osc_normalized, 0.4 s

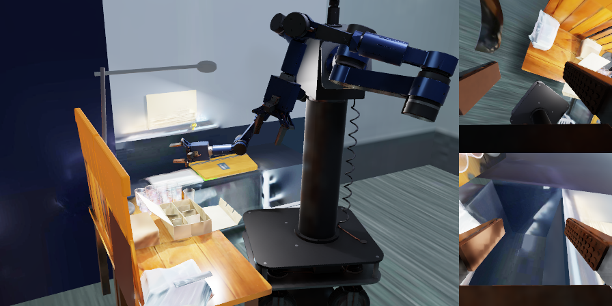R 569 -349 201, 97 -22 -11, 14 10 99, 75. L 275 463 529, 29 2 -96, 61 -77 17, 75. Camera 519 1712 949, -10 -93 -34, -99 11 0

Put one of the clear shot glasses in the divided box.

[0.340, 0.175, -0.231, 0.142, 0.499, -0.044, -1.00, 0.000, 0.000, 0.000, 0.000, 0.000, 0.000, -1.00]
